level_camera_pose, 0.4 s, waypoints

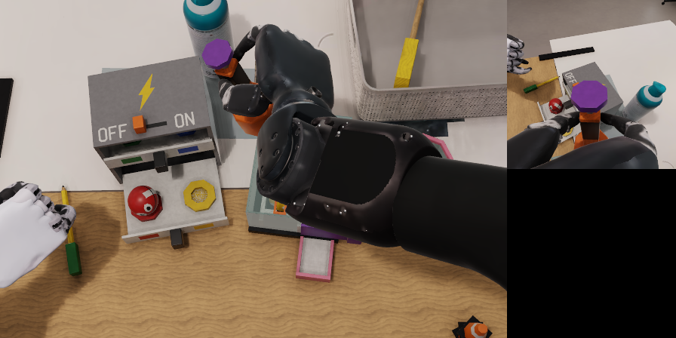R -63 573 351, -71 64 31, 32 -10 94, 18, tips -16 96 167, -15 140 176, -33 104 137, -39 104 115, -53 104 115. L -314 740 249, -12 88 46, 93 -7 37, 26, tips 42 108 147, 41 162 145, 50 117 106, 63 116 91, 86 113 82. Camera 876, -6 92 38, 100 6 0
R484643338429564531532490594018t500500500i500500500m500500500r500500500l500500500 L421685312488588546593493537026t500500500i500500500m500500500r500500500l500500500

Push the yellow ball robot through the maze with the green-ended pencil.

R518644353438567541545488589000t500499500i500501500 L421709306476568570596506528032t500501500i500499500
